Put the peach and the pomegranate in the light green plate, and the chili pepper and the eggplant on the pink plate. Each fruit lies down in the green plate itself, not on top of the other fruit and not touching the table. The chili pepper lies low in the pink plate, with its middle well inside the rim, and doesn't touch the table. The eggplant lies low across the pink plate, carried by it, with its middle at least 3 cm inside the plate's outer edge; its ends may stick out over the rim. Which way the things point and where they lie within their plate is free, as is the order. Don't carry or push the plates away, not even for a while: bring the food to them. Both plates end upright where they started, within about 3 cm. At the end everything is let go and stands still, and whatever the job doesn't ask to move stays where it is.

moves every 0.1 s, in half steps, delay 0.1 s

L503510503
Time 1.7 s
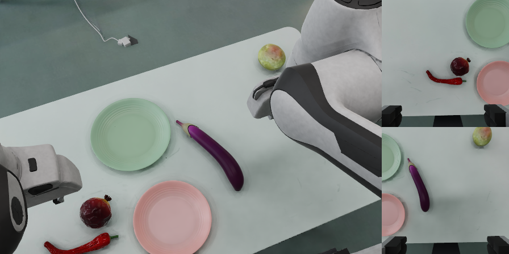C564 R551650333499600500594500534079e590566224 L432656287500600495594502534079e473565184

L506520507500502500500
L515550516502506501500
L525578524502512501500
L537618533501518498500
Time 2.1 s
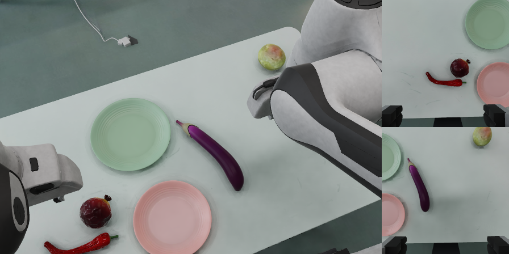C564 R551650333499600500594500534079e590566224 L432657288499600497594502533078e472564185

L545646538501522498500
L547668541500524496500
L547678541500526496500
L540676536500524496500
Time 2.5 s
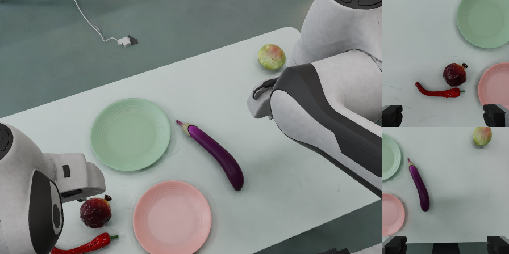C564 R551650333499600500594500534079e590566224 L438675294498600500597502523078e467561198

L535670532500524496500
L525642524498518495500
L517618517498514495500
L510584514497510497500
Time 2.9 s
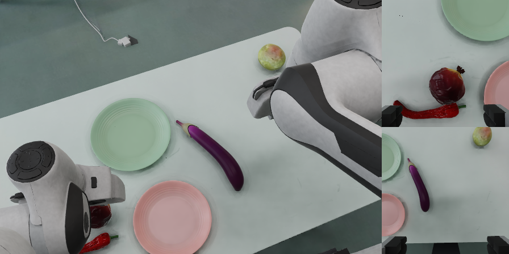C564 R551650333499600500594500534079e590566224 L442697297499600501599501513078e460560222

L506560513499506497500
L504538512
L505524510
L503516508
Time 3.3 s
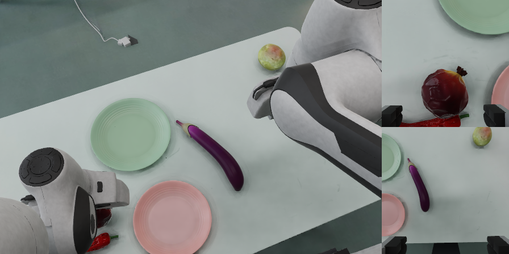C564 R551650333499600500594500534079e590566224 L443705298500600500599500511078e457562233

L504512506
L505510504
L505510504
L503510503
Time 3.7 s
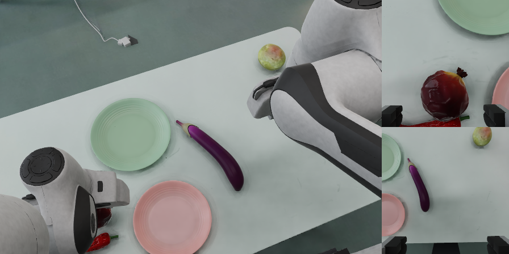C564 R551650333499600500594500534079e590566224 L443705298500600500599500510078e457562235

L503508503
L501506503
hold
hold
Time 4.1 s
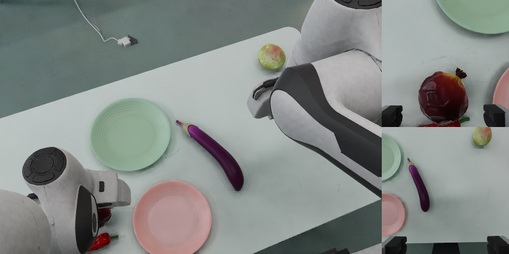C564 R551650333499600500594500534079e590566224 L443706299500600500600500509078e456563236

hold
hold
hold
hold
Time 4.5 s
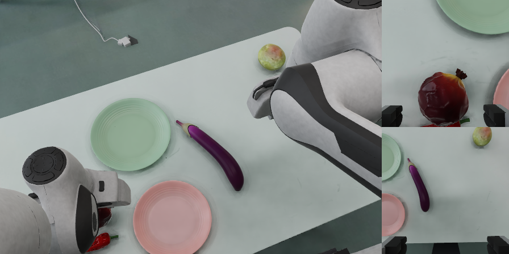C564 R551650333499600500594500534079e590566224 L443707299500600500600500509078e456563237

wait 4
R502506511 L500510500
R504512523 L499524502
R509528557500494500500 L499542502
R515546585498490499500 L497558501
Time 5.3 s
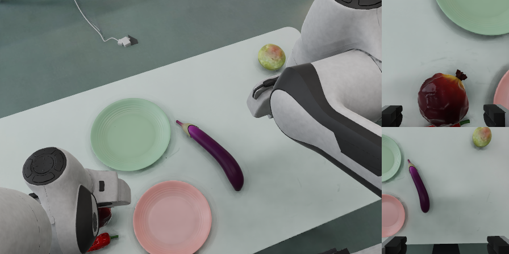C564 R550650334499600502594501534079e590566226 L443707299500600501600500510078e456563238

R522568624496486499500 L497562501
R526584651495482496500 L497562503
R528598669493480495500 L494552504
R528606680494478493500 L494542504
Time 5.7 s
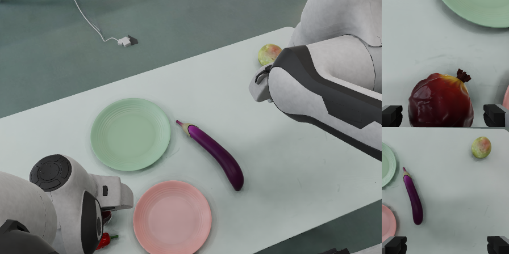C564 R553657349497600503592501539079e586561241 L444714299500600501600499510078e454566245

R528610681494478493500 L494530504
R525612683494476493500 L494522504
R524616680493476495500 L494516504
R522618679494478498500 L495512502
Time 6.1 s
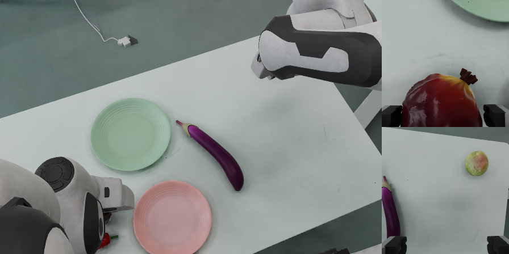C564 R557670372499600502587500548079e577561270 L444718299501600501600499510078e453569250

R521622677496478499500 L496510500499502502494
R520626674496478499500 L496510500499502502494
R518630663496478499500 L496510500499502502487
R516632656497480501500 L494510498499500502494
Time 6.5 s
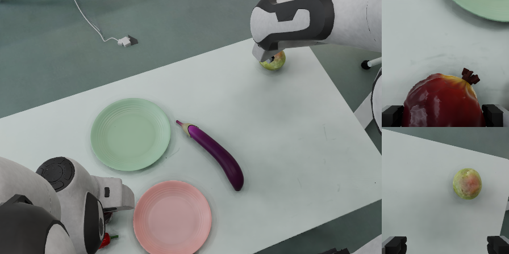C564 R561685395501600501582499557079e571570295 L443718299501600501600499509075e453569251

R509620623497484501500 L495494496497500501494
R504606598499488504500 L496480494497498501494
R499582566499492504500 L507450511498498499504
R494560545500494504500 L517420530
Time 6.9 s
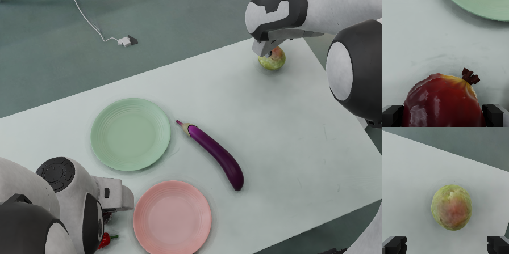C564 R564701410502600500578499563079e568583313 L443718299500600501600500508075e453568250

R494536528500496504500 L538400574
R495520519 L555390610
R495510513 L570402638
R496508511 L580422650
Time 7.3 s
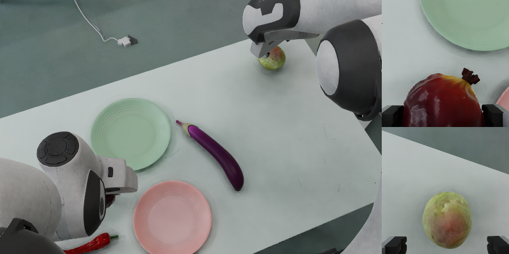C564 R563706413502600500577499564079e568587317 L447708311500600501600500507075e456566245

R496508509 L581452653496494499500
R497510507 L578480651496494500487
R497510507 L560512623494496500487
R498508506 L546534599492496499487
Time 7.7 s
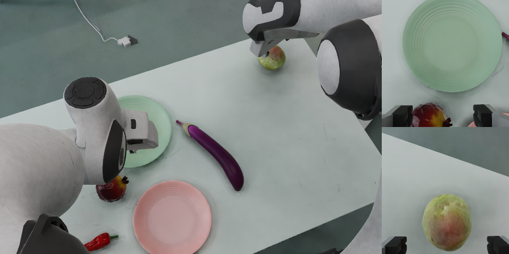C564 R563707414501600500577500564079e568588318 L459699333500600503600500508049e459567248

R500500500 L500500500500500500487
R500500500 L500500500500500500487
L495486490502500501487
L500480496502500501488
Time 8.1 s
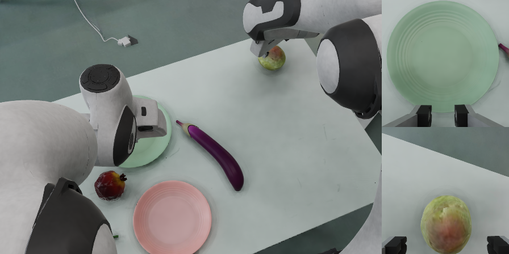C564 R563708415500600500576500564079e569589318 L462703339500600502600500508025e459571256

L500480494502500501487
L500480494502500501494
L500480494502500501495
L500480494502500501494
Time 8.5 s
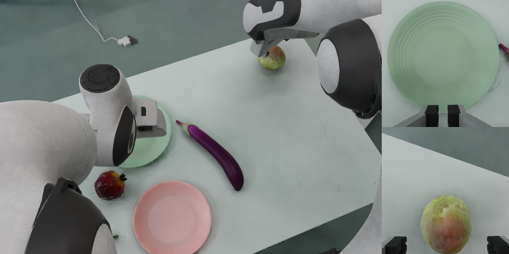C564 R563707415500600500576500564079e569589318 L462703339500600502600500508005e459571256

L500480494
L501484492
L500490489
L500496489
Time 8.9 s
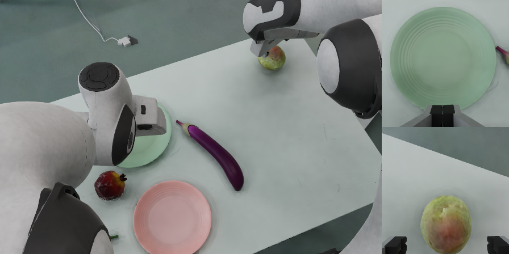C564 R563707415500600500576500564079e569589318 L462701340500600504600500507001e459570255

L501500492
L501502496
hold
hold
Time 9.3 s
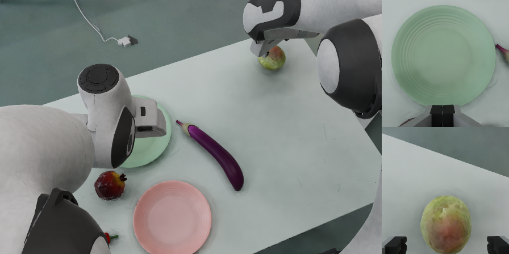C564 R563707415500600500576500564079e569589318 L462701338500600503600500508001e459570253

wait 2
L498500495498494499540
L493500489498486499540
L486498475498468499540
L480496463498452499540
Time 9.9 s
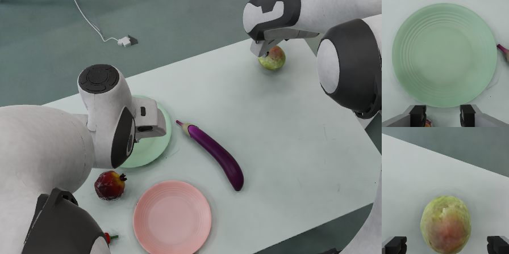C564 R563707415500600500576500564079e569588318 L462701338500600503599500512039e459570253

L470494444498430499532
L465492433498416499518
L464494425501404498500
L468494422501400496500
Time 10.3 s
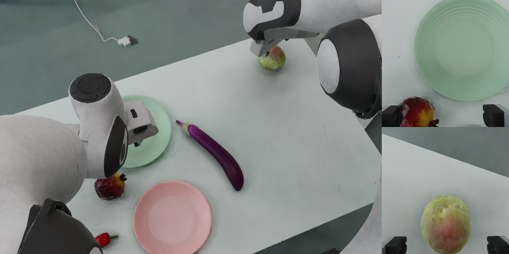C564 R563707415500600500576500564079e569588318 L457701331498600500589502545077e459568250

L473500426503400497500
L476506429504402495500
L483512444506418496500
L488516459506434496500
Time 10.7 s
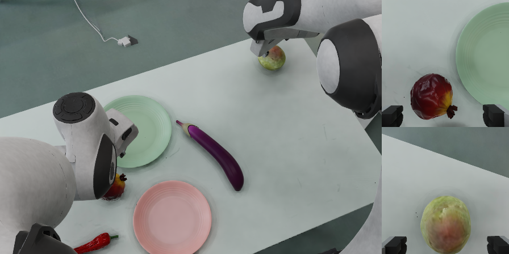C564 R563707415500600500576500564079e569588318 L452702320499600497558503582077e459565245

L494518476505454498500
L498520489505468498500
L501514498507480498500
L503512503507488498500
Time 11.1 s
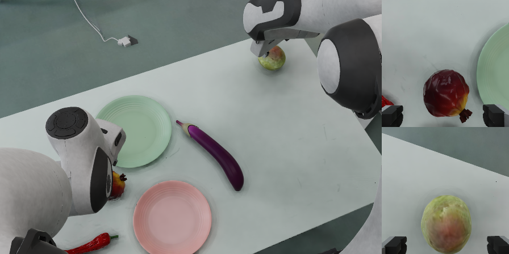C564 R563707414500600500576500564079e569588318 L450704315500600497537503593077e458565244

L502510505505494498500
L502508507505496498500
L501508509505496498500
L501508509505496498500
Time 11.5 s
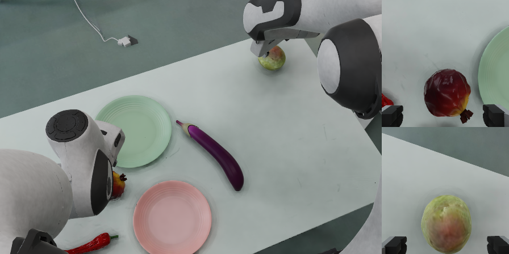C564 R563707414500600500576500564079e569588318 L450705314500600498535502594077e459565244

L500508506
L499508504
L499506502
L497504501
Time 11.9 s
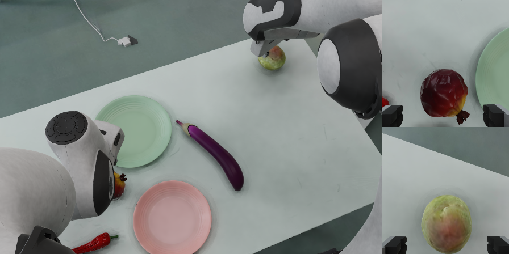C564 R563707414500600500576500564079e569588318 L451705315501600500532500595077e459565244

hold
hold
hold
hold
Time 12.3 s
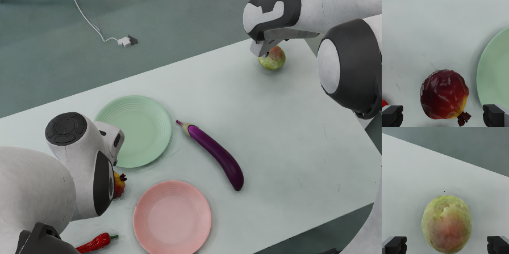C564 R563707414500600500576500564079e569588318 L450706315501600500533500594077e459566245

hold
L500512504
L499524508
L501542509
L501556509
L501558509
